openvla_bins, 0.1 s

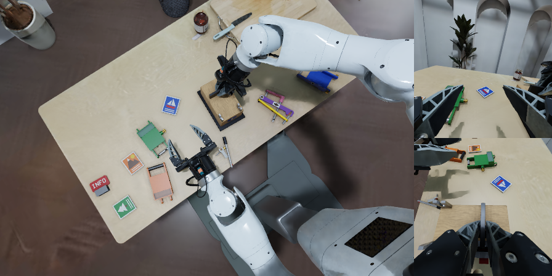R 45 -162 850, -43 39 82, -50 -85 15, 7. L -84 -12 806, -54 -81 22, 82 -56 -6, 79. Camera 903, 0 -17 -99

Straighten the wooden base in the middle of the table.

128 128 128 128 127 129 65 128 128 128 128 128 128 255
